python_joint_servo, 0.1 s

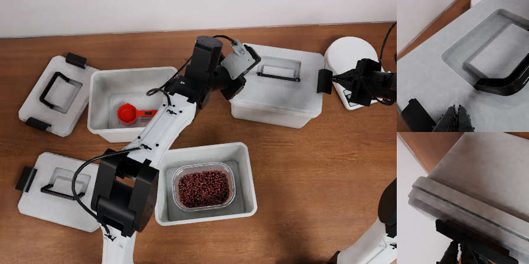R joints -20 115 94 -45 -45 86, 474 -296 165, 51 56 -65, -86 25 -45, 0. L joints -25 126 101 -13 25 23, 511 -74 158, 46 -69 -56, -85 -52 -8, 0. Camera 82 26 913, 33 3 -94, -3 -100 -4
right.servo_j([-0.351, 2.016, 1.642, -0.785, -0.788, 1.492])
right.gripper.move(0.000)
left.servo_j([-0.439, 2.199, 1.754, -0.224, 0.433, 0.408])
left.gripper.move(0.000)

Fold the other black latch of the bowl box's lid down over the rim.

right.servo_j([-0.332, 2.033, 1.566, -0.749, -0.773, 1.499])
left.servo_j([-0.452, 2.208, 1.757, -0.240, 0.419, 0.400])
